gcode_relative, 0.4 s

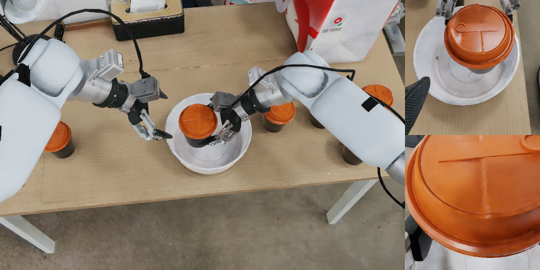R 611 6 153, 0 77 -64, 100 -1 -1, 69. L 609 70 240, 1 -64 -77, -100 -2 0, 97. Camera 175 54 1004, 44 -6 -89, -13 -99 0

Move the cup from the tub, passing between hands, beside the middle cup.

T1 G91 G1 X-3.2 Y0.6 Z1.5 A0.0 B0.0 C0.0 S64.8
T2 G91 G1 X-0.2 Y-0.2 Z0.8 A0.0 B0.1 C-0.1 S97.6
